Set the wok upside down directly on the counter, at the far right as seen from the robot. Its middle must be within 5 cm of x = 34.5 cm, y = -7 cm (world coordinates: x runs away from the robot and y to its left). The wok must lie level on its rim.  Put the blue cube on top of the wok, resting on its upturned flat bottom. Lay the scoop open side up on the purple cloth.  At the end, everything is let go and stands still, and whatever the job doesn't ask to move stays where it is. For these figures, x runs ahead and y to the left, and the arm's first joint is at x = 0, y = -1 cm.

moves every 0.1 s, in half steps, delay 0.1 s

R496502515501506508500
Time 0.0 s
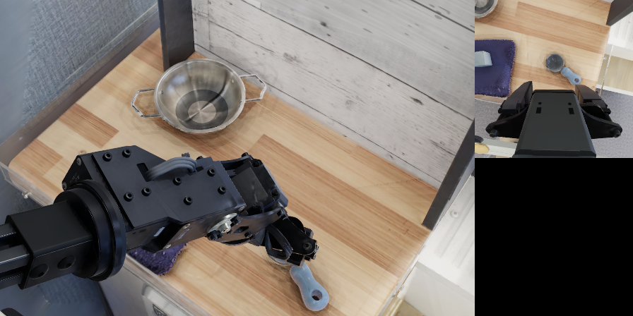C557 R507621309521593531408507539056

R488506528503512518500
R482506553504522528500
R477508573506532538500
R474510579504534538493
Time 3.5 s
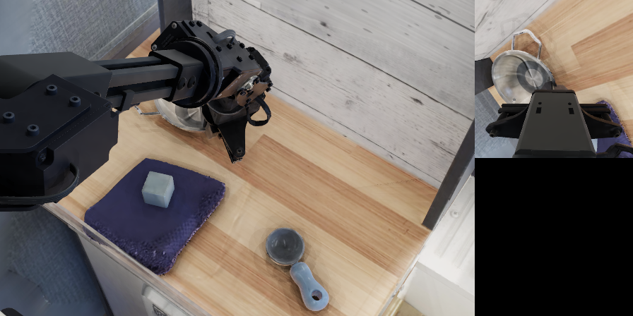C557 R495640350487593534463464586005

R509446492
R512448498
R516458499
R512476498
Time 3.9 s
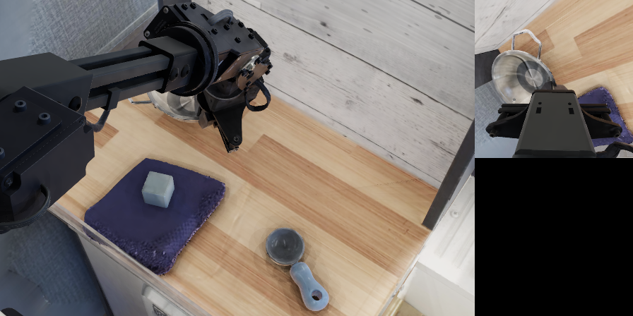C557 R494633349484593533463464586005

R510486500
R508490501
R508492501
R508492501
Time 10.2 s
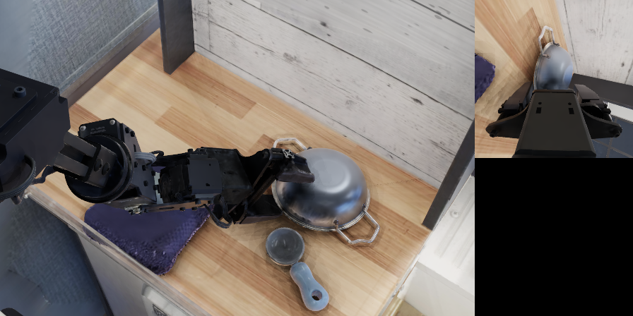C557 R515636330579554530449584481053

R448496480512500510500
R459482486528500524500
R477468494542500536500
R483462495545504541500
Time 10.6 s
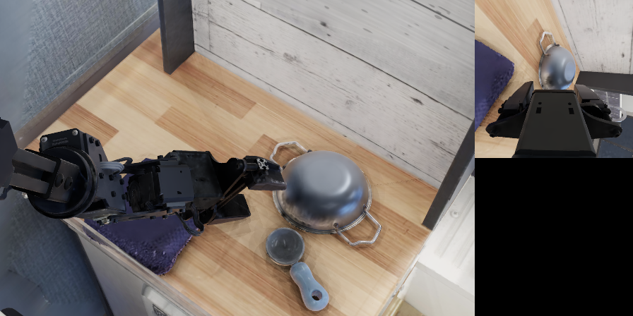C557 R507633329572558538438579496053

R485466492541506544500
R475476496532502548500
R471484497524504551500
R467492499514504550500
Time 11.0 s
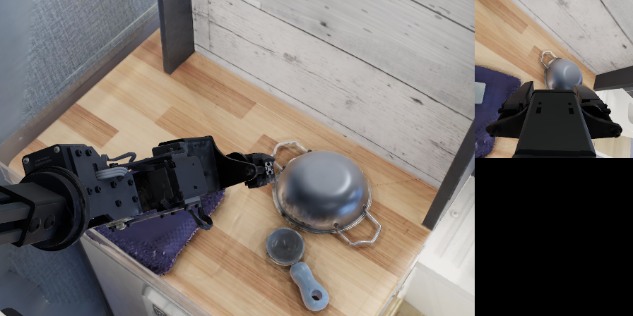C557 R503627329550567554415550518053

R468496503504502550500
R466500505494504550500
R467498507485504543500
R465500508476502540500
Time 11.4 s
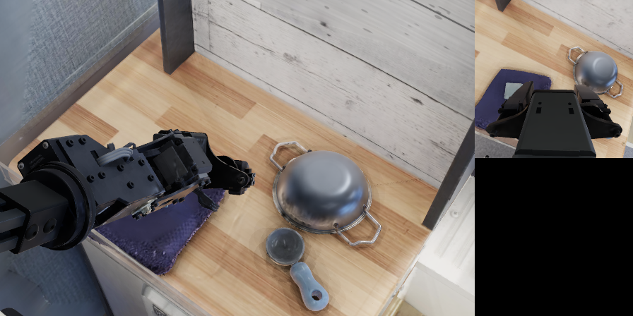C557 R495627329523581554403514520053

R463502508470504539500
R463504508460504529500
R461508508453502524500
R461516508448502514500
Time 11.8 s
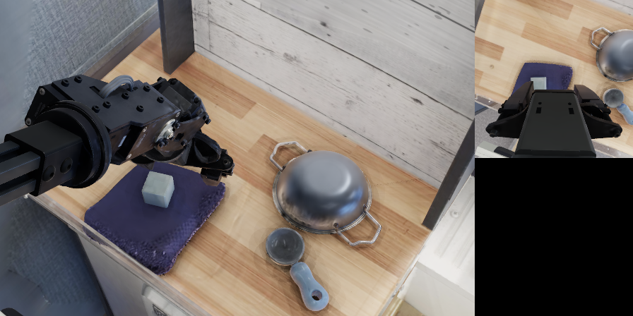C557 R488626330503594533404493526053

R461522508444504505500
R473532506464500500500
R486540504486496498500
R496528499494498499500
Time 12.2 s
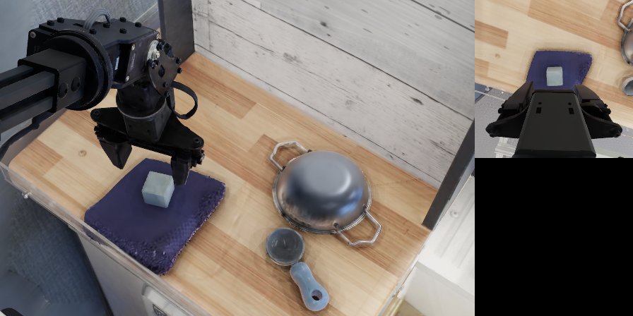C557 R482630332498600505405496530053

R497514496
R497506496
R495506497
R497506496
R497506496
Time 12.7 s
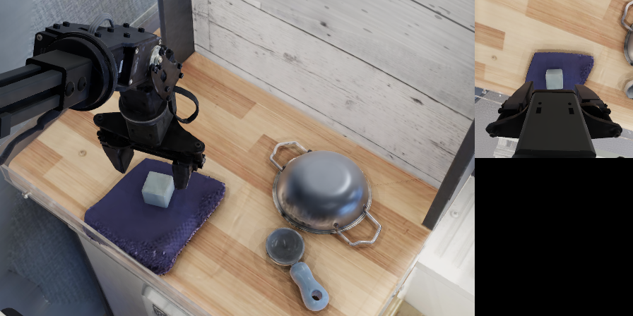C557 R482632332498600504405497530053

R498504498
hold
hold
hold
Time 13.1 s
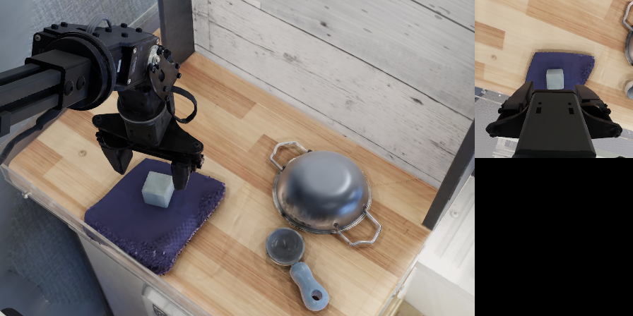C557 R482632332498600503404497529053

hold
R500510500
R500520498
R501532496498500500495
R501542494498500500495
R501538494498500502494
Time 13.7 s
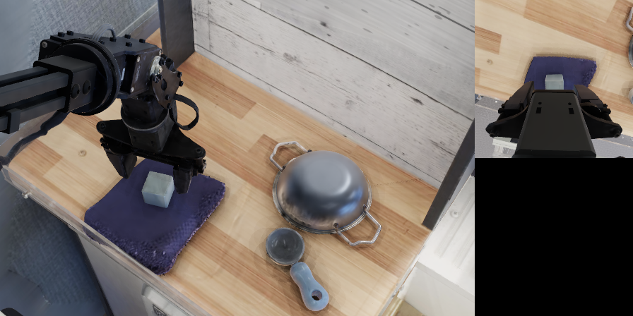C557 R482636333499600504404498529051

R503526493
R501514494498502500466
R501506496498502500467
R500502498498500502481
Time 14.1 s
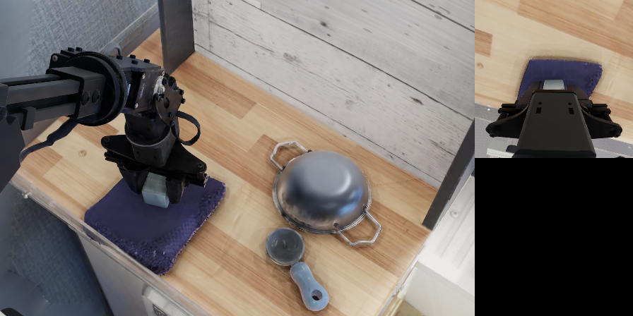C557 R482641332499600504404498529028

R501502496500500500491
R501502496500502500491
R501502496498500502491
R500492498
R498480498
R500462500
R500450502
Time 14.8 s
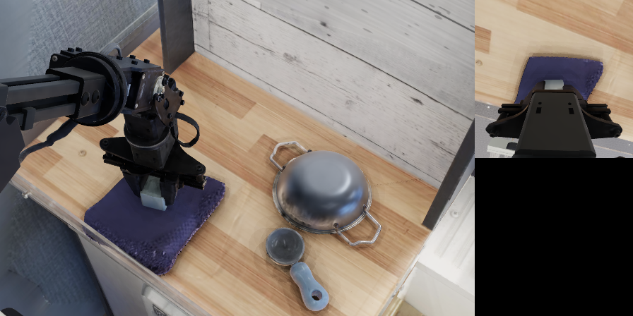C557 R482640331498600500404498529024

R503454506
R504464510506502499490
R503478508
R503488506
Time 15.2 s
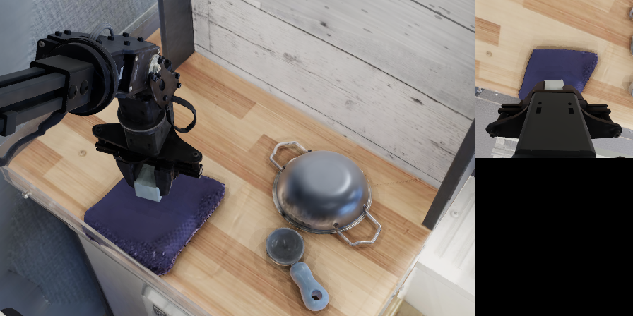C557 R482634331497600500404497529024

R503492506
R503492504
R503492504
R503492504
R501492504
R502496502
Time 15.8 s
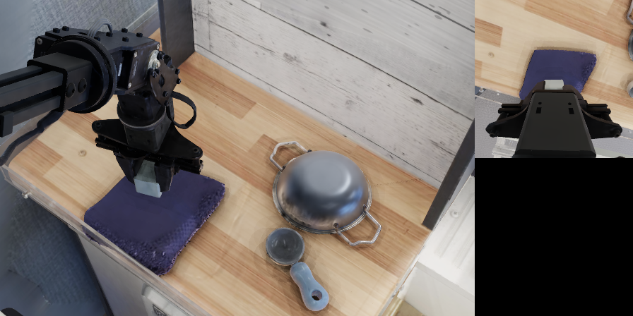C557 R482633331498600501404497529023

hold
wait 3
R522496500500498500490
R547492501498494500490
R583490503498492500490
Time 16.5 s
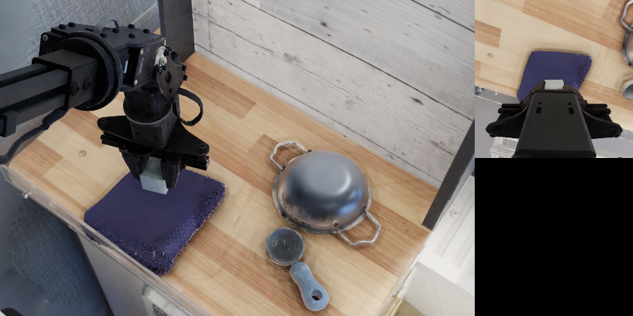C557 R485632331498600502404497528023

R608492505498492500490
R620500505498494500490
R618504505498490502490
R612510506500488502490
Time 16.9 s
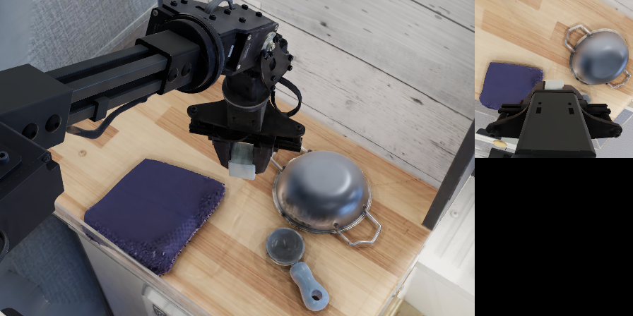C557 R506628333499600502402498519023

R608516507502488500490
R563534502500492500490
R522546500
R500536500
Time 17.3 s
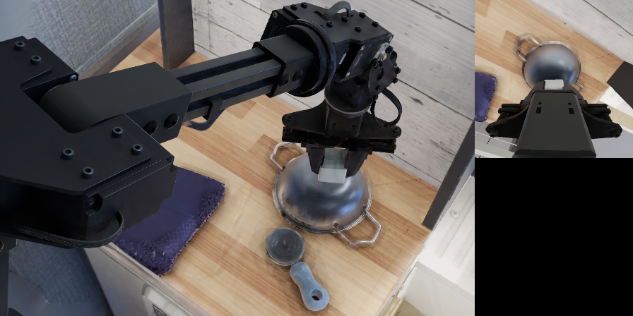C557 R525632333499600502401499513023

R496524501
R496514501498498500523
R496512499498498500523
R494510501500498502515
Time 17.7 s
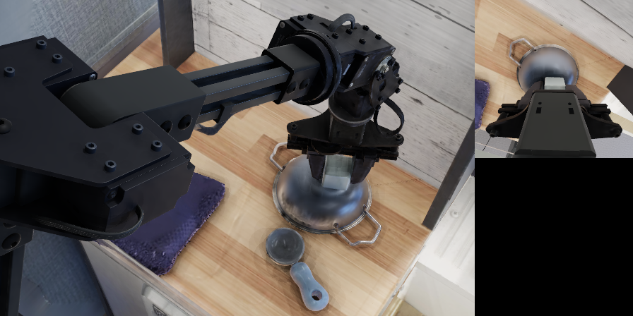C557 R526634334500600503401500513037

R494508501
R494510499
R494510499
R496508499
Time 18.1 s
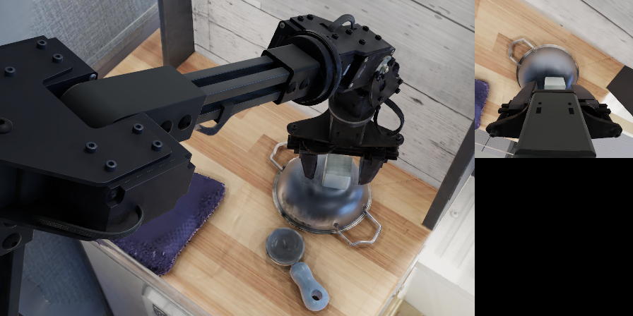C557 R526634334500600503401500513045

R496504501
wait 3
R498484498
R498464498
R494444485500488500500
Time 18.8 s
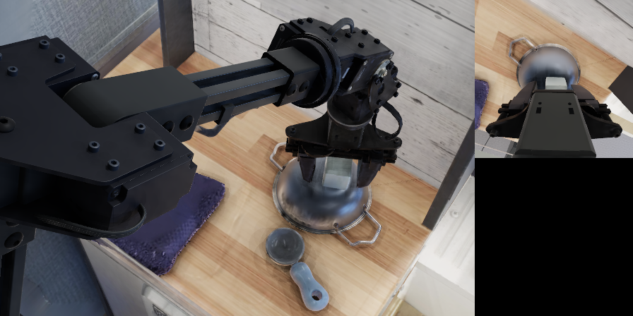C557 R525635333499600501401498512045

R494430473500478498500
R490452453502466498500
R484486436500456500500
R482502426500458500500
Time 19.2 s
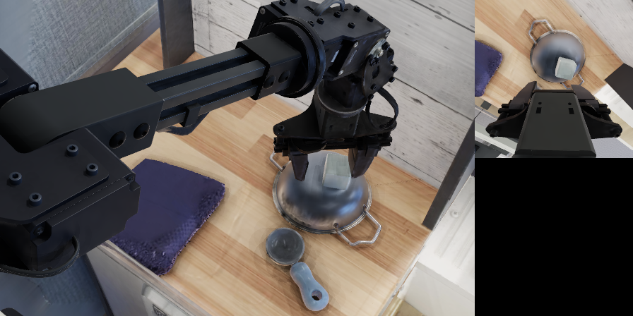C557 R521626327498600500401498488045

R485504430502458498500
R483516434502460498500
R486530437504464497500
R492534463502482500500
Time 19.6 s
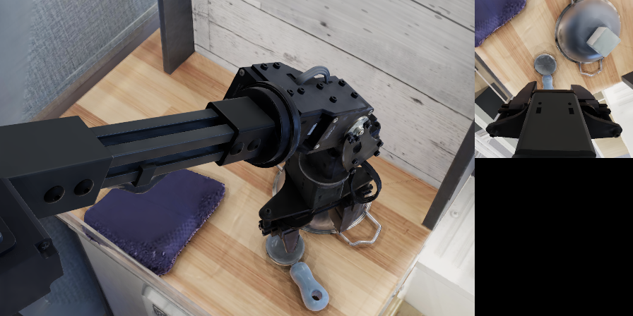C557 R517630314498600499411498455045

R499534484
R502518498
R499506496
hold
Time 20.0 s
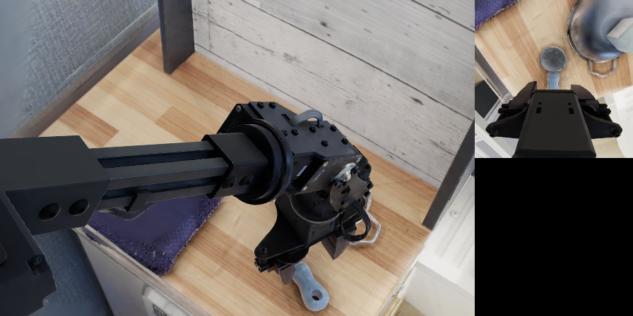C557 R517634311499600500413500451045

hold
R504498497
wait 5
R500510500
R498520502
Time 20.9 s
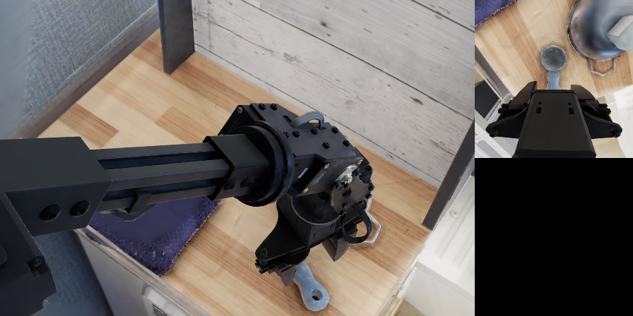C557 R517634311500600501413500451045

R496534501500500500496
R494544501
R494538501
R494528501
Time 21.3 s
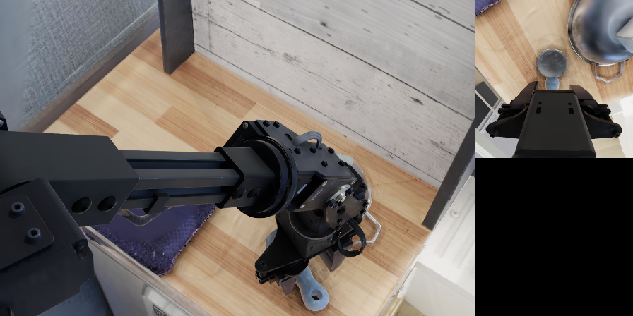C557 R517641311500600501412501452042

R496514503498498500467
R496506501498498502467
R498502500500500500481
R498500500500500500491
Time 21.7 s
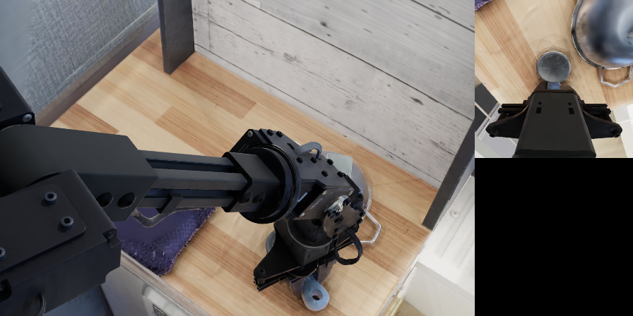C557 R517643311499600501412500452018

R498500500500500500492
R496500503500500500492
R498490500
R500480500
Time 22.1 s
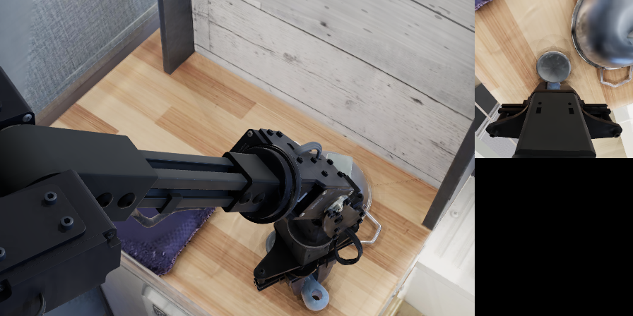C557 R517643311499600501412500452018

R500464502
R500450502
R505454503
R507464505
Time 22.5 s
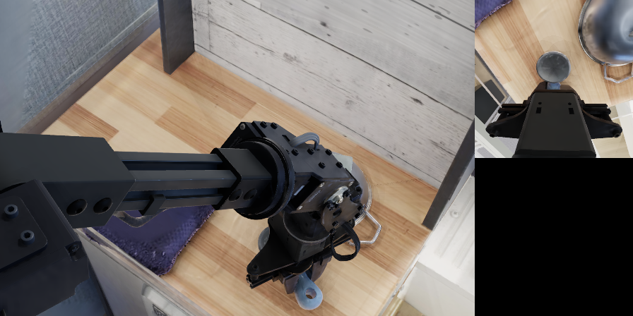C557 R515639309496600499412496452018

R505480505
R505488505
R505492503
R505492503
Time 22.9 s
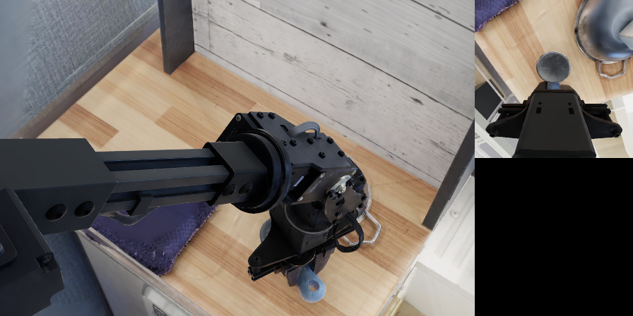C557 R515636310497600500412497452018

R505492503
R505494503
R502496502
hold
hold
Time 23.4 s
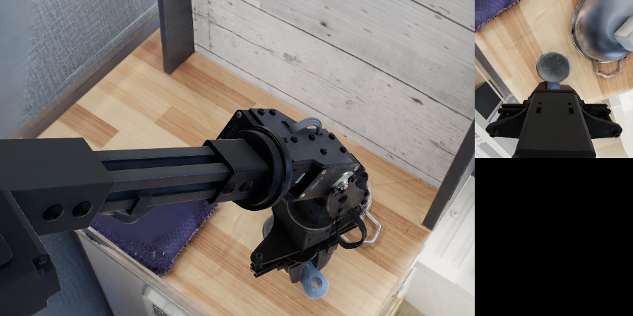C557 R516635310498600500412498452018

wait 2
R487498506500486500490
R472498513500474500490
R449500522500452500490
R432502529500438500490
R424504532498434500490
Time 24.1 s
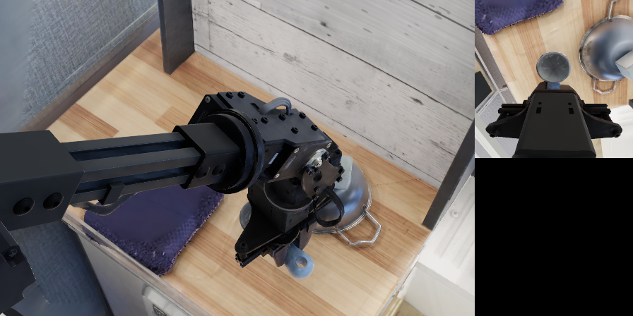C557 R510634315499600501426500433018

R422506533498432500490
R424508534498432502490
R426510534498432502490
R426514534498434500490
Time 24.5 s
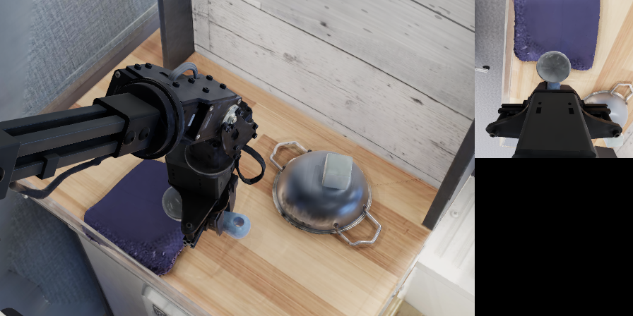C557 R495634323499600499467498406018

R424518534498434500490
R451534522498456502490
R477548506500482502490
R491540495
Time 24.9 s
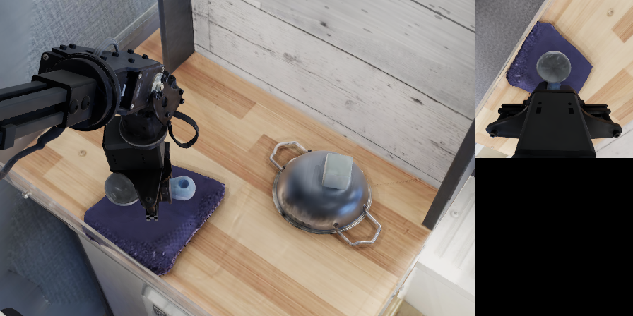C557 R483637330501600501504501400018

R494524491
R497514492496498501523
R497510492496498501523
R497508492498500502516
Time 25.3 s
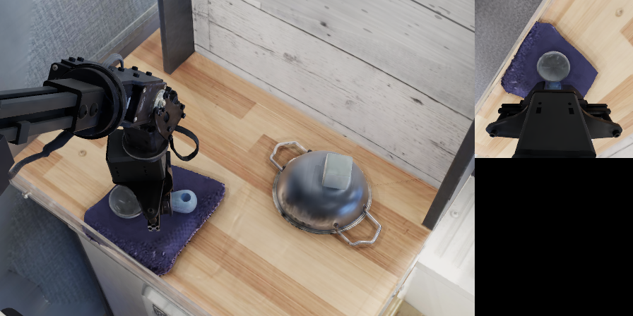C557 R482641330500600500505500400031

R499508494
R499508494
R499508492
R499504496
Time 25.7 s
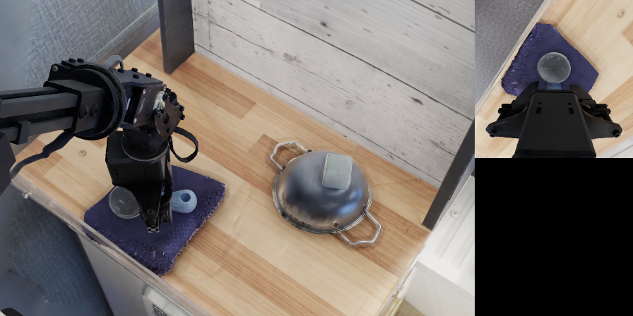C557 R482641330500600500505500400039

hold
hold
hold
R500484498
R498468498
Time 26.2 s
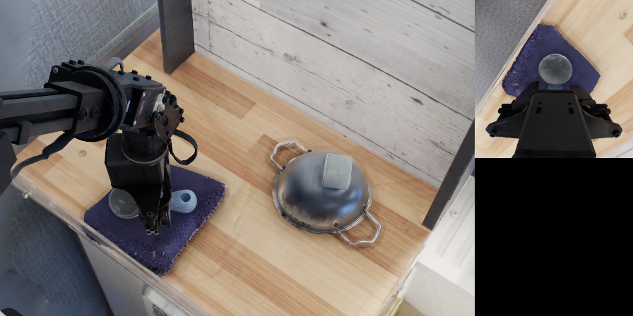C557 R482641329500600500505500400039

R500436500500500498509
R503408506502500498509
R506416511506500497513
R506436509506500497509
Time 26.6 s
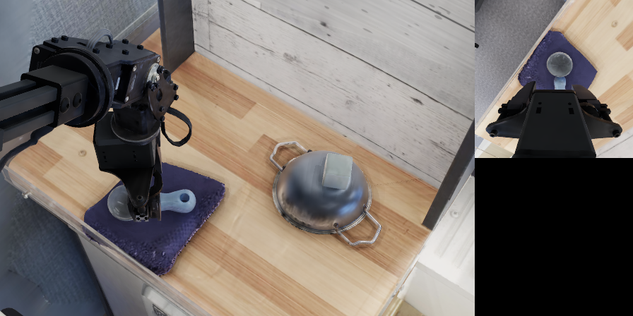C557 R481631328497600496506496400049

R503464506504502497505
R505482505
R505492503
R505492503
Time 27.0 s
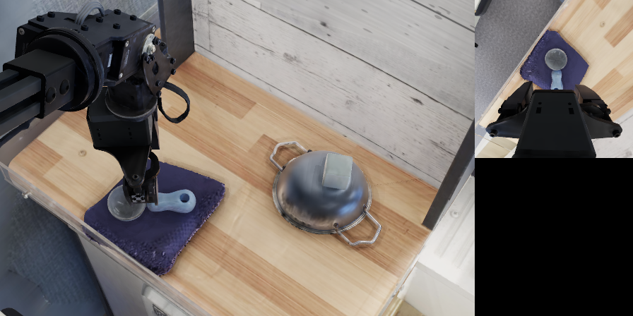C557 R481625328497600498506498400055

R503492504
R503492504
R504494501
hold
hold
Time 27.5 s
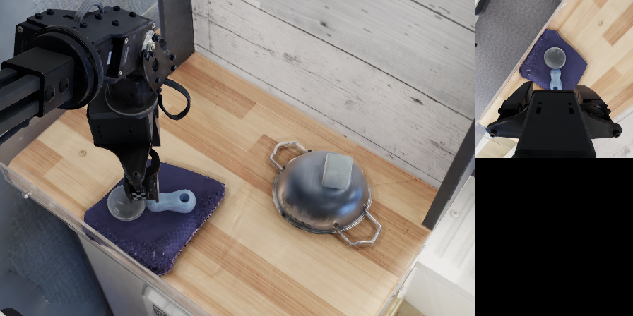C557 R481625329498600498505498400055

hold
hold
hold
hold
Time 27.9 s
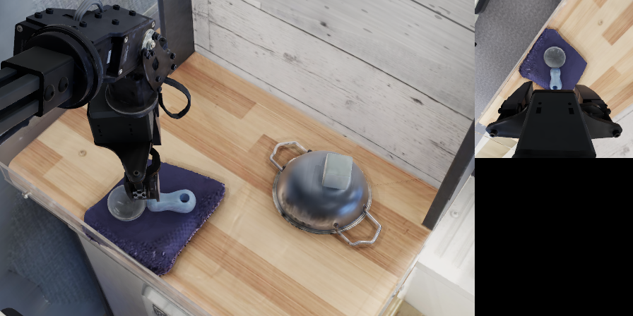C557 R481624329498600498505499400055

hold
hold
hold
hold
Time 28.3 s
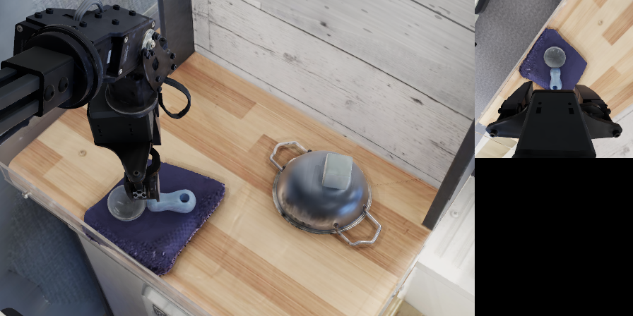C557 R481624329498600498505499400055

hold
hold
hold
hold
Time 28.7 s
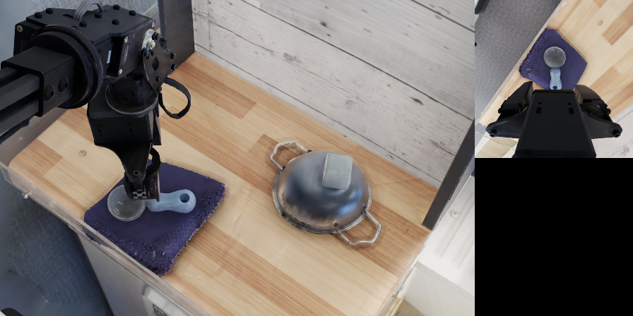C557 R481624329498600498505499400055

done
